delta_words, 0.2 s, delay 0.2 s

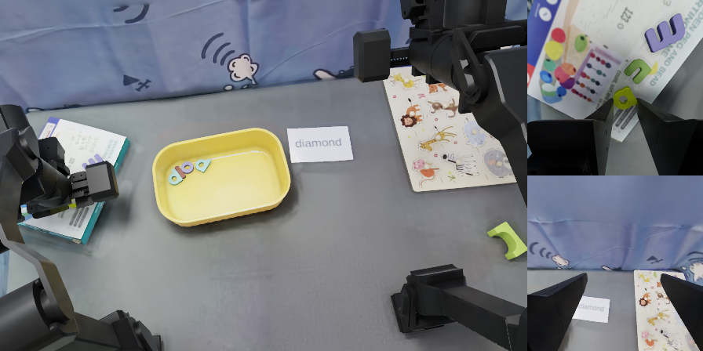R 208 501 416, -10 66 74, 99 -2 16, 85. L -329 734 246, -4 99 9, 96 1 28, 23. Camera 784, 1 93 38, 100 -1 0

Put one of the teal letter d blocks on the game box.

R right 0 tipaway 0 L left 1 down 3 away 1 tipaway 0 open 11
